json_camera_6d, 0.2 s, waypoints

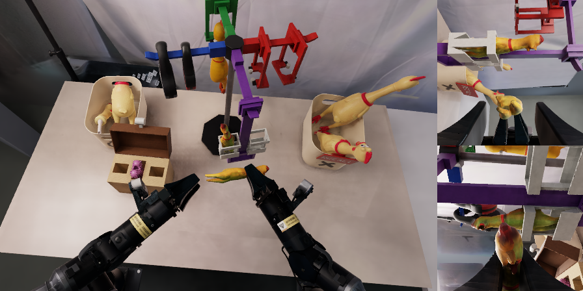R 78 63 619, -49 -78 40, 4 44 90, 11. L -61 89 600, 75 -59 31, 5 -42 -91, 45. Camera 902, 2 -44 -90
{"right": {"position": [0.078, 0.063, 0.619], "rotation": [0.873, -0.449, 0.188, 0.035, 0.444, 0.895], "gripper": 0.011}, "left": {"position": [-0.061, 0.089, 0.600], "rotation": [-0.662, -0.695, 0.282, 0.053, -0.418, -0.907], "gripper": 0.045}}

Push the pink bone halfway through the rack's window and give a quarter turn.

{"right": {"position": [0.082, 0.050, 0.608], "rotation": [0.846, -0.526, 0.084, 0.152, 0.390, 0.908], "gripper": 0.000}, "left": {"position": [-0.089, 0.090, 0.616], "rotation": [-0.685, -0.719, 0.115, 0.242, -0.374, -0.895], "gripper": 0.046}}
